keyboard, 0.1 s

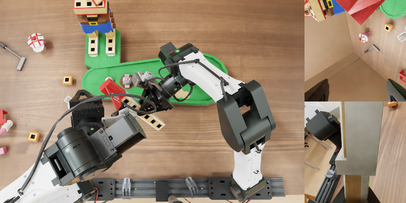R -43 760 196, -76 35 -55, -32 55 78, 16. L -173 603 173, -37 54 76, -11 79 -61, 62. Camera 907, -1 96 28, 100 1 0

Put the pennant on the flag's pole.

R> x16 L> a2 f8 w2 k2 q1 x1
